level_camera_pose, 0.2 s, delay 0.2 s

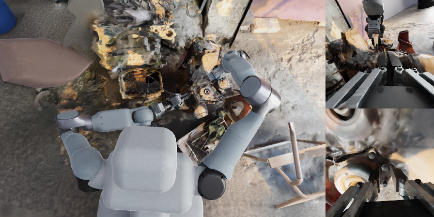R 337 1226 667, -5 97 24, -53 -23 82, 22. L 166 1128 506, 84 19 51, 46 26 -85, 6. Camera 1575, 1 94 35, 100 -1 0
R584806417495597524447477582022 L542782376584519551546526415006

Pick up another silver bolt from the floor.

R584803416495597524447477582015 L547780380584517551546528416000
